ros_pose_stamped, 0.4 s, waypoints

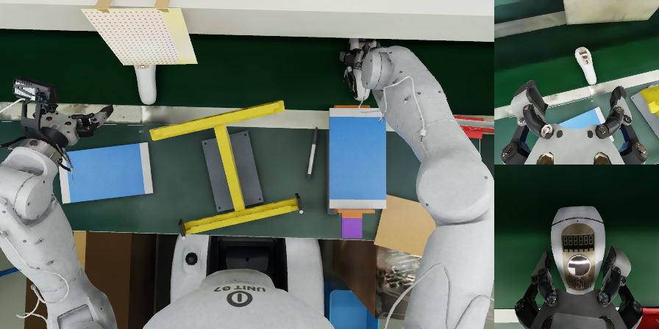R 622 -312 11, 46 -3 -89, -4 -100 1, 101. L 459 350 214, 80 -21 -56, -25 -97 1, 120. Camera 298 -12 962, 3 1 -100, 0 -100 -1
right_pose: {position: {x: 0.6219, y: -0.3122, z: 0.0110}, orientation: {x: 0.972, y: -0.017, z: 0.235, w: 0.011}}
right_gripper: {position: 0.1014}
left_pose: {position: {x: 0.4587, y: 0.3504, z: 0.2137}, orientation: {x: 0.877, y: -0.109, z: 0.463, w: 0.061}}
left_gripper: {position: 0.1202}

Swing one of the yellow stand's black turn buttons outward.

right_pose: {position: {x: 0.6211, y: -0.3125, z: 0.0129}, orientation: {x: 0.972, y: -0.018, z: 0.234, w: 0.011}}
right_gripper: {position: 0.1023}
left_gripper: {position: 0.1178}
